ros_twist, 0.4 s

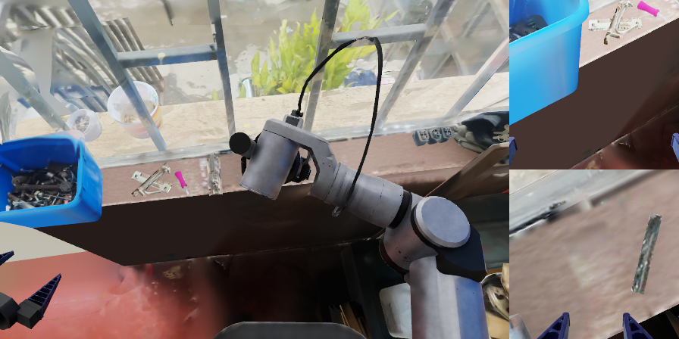R 492 -62 48, 39 -16 -91, -33 -94 2, 36. L 244 413 180, 74 -31 -59, -39 -92 -1, 103. Camera 151 0 850, 39 2 -92, 0 -100 -2

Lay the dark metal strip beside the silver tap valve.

right_twist: {linear: {x: 0.006, y: -0.041, z: 0.003}, angular: {x: -0.02, y: -0.09, z: -0.30}}
right_gripper: {position: 0.038}
left_twist: {linear: {x: 0.000, y: 0.000, z: 0.000}, angular: {x: 0.00, y: 0.00, z: 0.00}}
left_gripper: {position: 0.103}
